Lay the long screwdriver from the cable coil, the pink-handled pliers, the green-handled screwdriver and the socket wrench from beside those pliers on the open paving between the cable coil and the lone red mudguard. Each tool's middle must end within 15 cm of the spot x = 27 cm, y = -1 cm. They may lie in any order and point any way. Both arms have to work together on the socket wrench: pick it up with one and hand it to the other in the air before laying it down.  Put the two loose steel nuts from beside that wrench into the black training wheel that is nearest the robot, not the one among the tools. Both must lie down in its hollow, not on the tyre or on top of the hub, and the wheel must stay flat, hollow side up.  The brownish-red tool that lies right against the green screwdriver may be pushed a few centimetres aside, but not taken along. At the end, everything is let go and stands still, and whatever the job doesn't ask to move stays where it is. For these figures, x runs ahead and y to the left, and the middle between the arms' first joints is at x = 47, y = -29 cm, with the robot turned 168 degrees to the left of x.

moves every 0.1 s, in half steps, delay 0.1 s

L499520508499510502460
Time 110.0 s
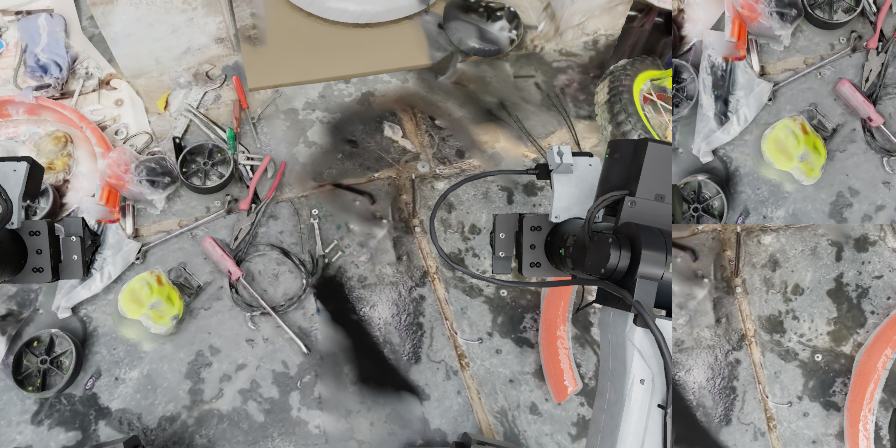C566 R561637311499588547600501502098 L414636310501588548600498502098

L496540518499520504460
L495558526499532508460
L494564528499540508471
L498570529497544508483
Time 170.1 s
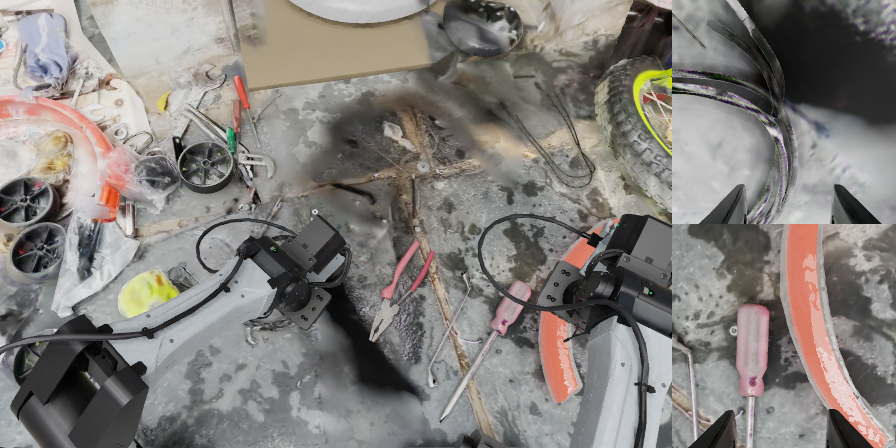C566 R584672301518594528584500446042 L485702307508599509579499439039

L492562493491502507500
L490550488491500507500
L490542486493500508500
L490536486494500506500
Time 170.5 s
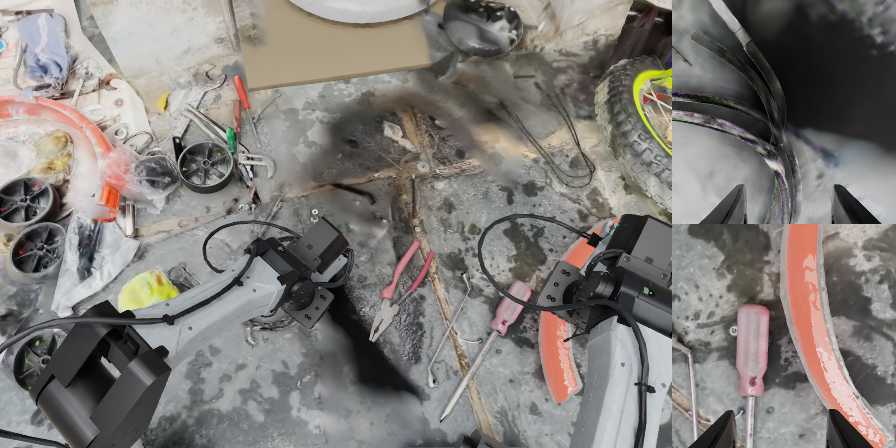C566 R584672301518594528584500446042 L486707308507599508579499439039

L490536486494500506500
L490534488493500508473
L490532488493500508473
L491528488494500506487
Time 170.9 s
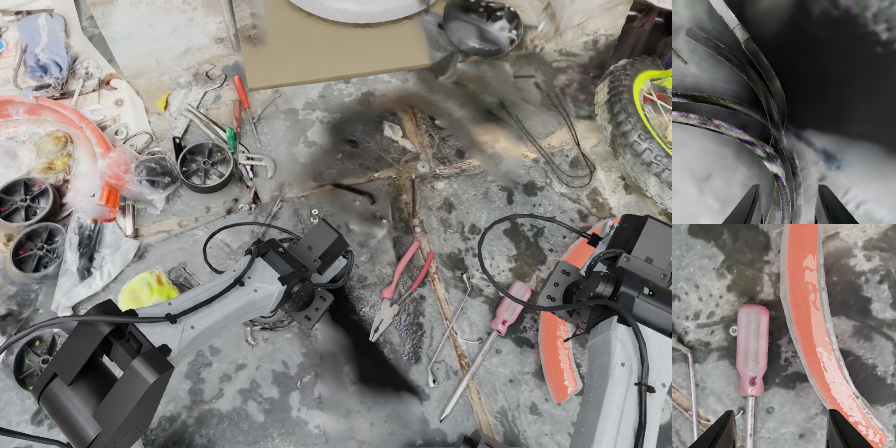C566 R584672301518594528584500446042 L486708308507599508579500439019

L493520489494500504500
L493520489494500504500
L495520490494500504500
L493518502
L492516512495498502500
L493510525
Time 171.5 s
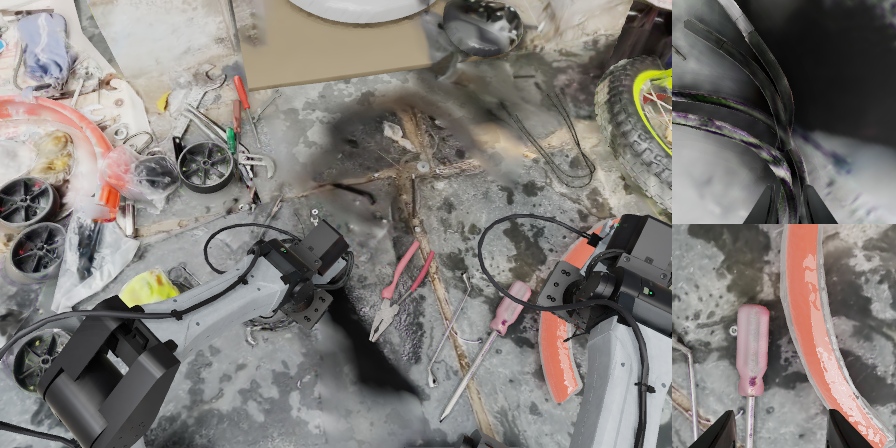C566 R584672301518594528584500446042 L485710308505600507579500439013

L491508537497496501500
L492508535
L492506533505498504500
L492506533509498505500
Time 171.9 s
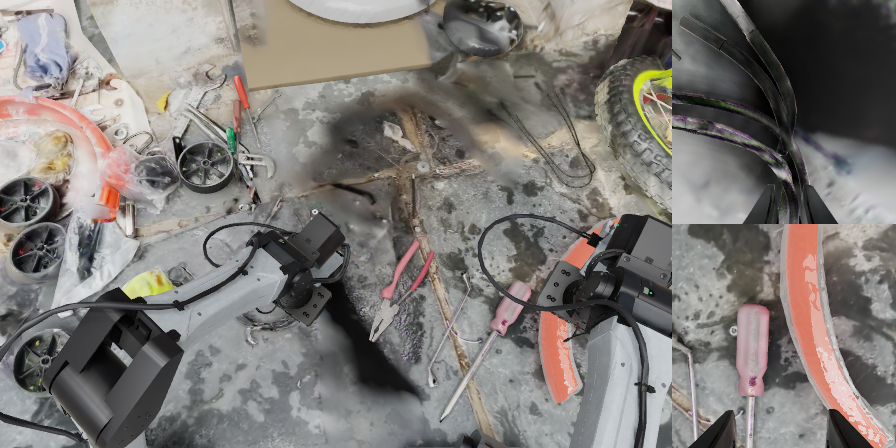C566 R584672301518594528584500446042 L485710308507600501580495440013

L492506533509498505500
L492506533509498505525
L492506533509498505525
L492498529509500505512
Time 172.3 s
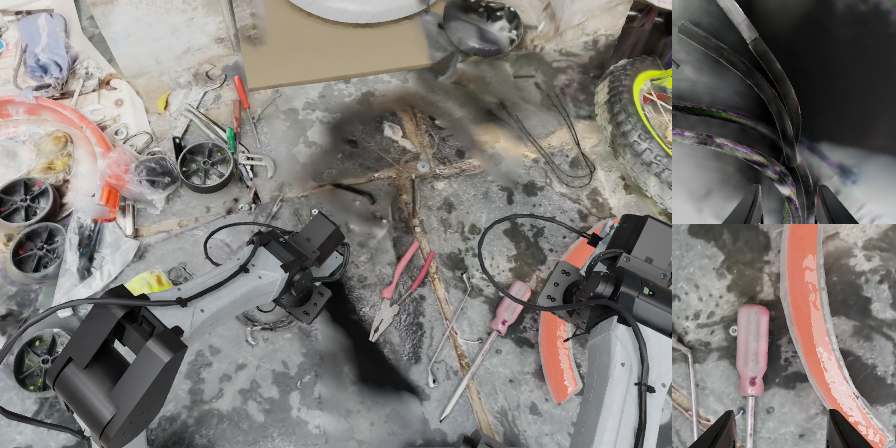C566 R584672301518594528584500446042 L485711309507600501580495440026

L491492524509500503500
L492492523508500503500
L492492523508498503500
L492454523508498503500
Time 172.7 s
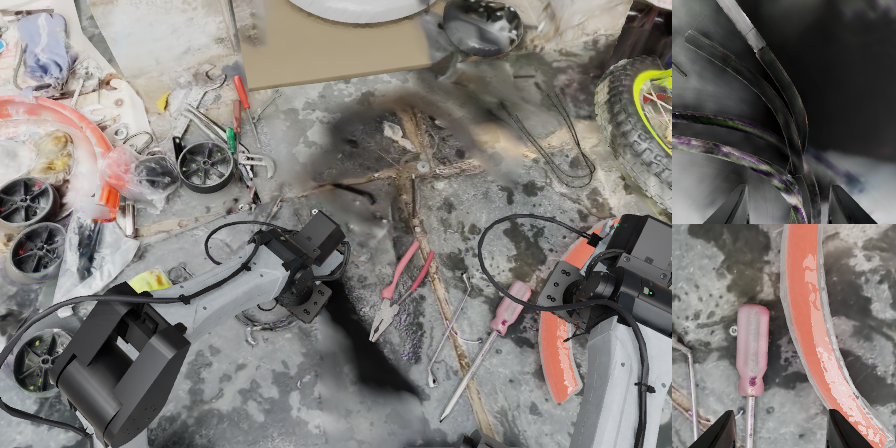C566 R584672301518594528584500446042 L485712310506600502580496440037

L493416521508498503500
L490386539513494498500
L497368563520490490500
L486386580526482486500
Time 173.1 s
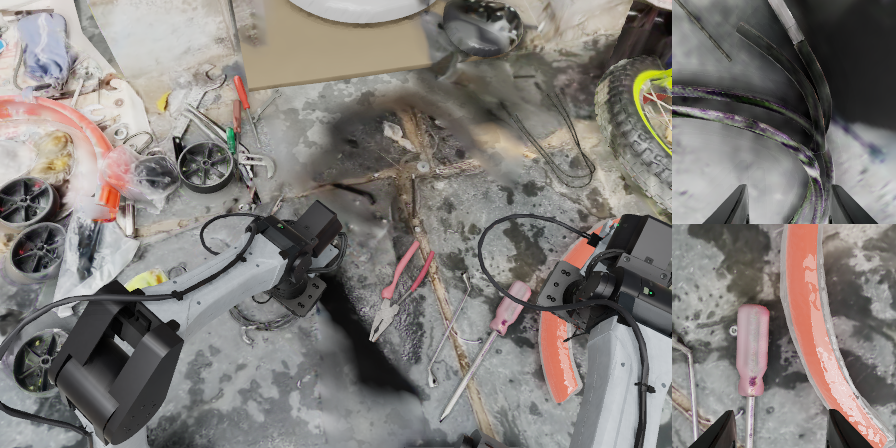C566 R584672301518594528584500446042 L481708311500600499581500442037

L482410587531480485500
L472436584528478487500
L472444584528478487500
L474444586527476489483
